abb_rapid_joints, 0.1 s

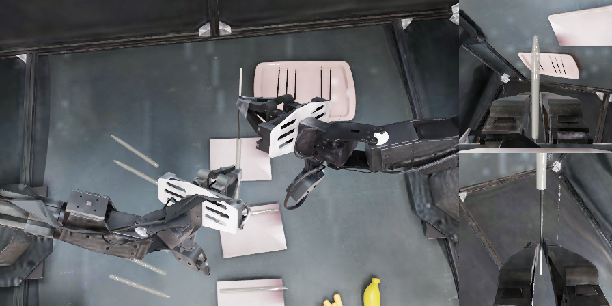R joints 3 -13 25 -64 40 -65, 111 -30 295, 55 71 -44, -46 70 55, 2. L joints -14 2 19 60 50 64, 27 -6 208, 52 -61 -60, 49 79 -37, 8. Camera -184 14 937, 32 -2 -95, -10 -100 -1
T_ROB_R: MoveAbsJ [3.3,-12.9,24.8,-64.4,39.7,-64.5], vmax, fine, tool0;
T_ROB_R: g_MoveTo 2.1;
T_ROB_L: MoveAbsJ [-14.0,2.4,18.8,60.3,50.4,63.6], vmax, fine, tool0;
T_ROB_L: g_MoveTo 7.5;

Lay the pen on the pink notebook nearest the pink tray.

T_ROB_R: MoveAbsJ [3.7,-12.9,25.1,-64.9,40.0,-63.7], vmax, fine, tool0;
T_ROB_R: g_MoveTo 0.0;
T_ROB_L: g_MoveTo 0.0;
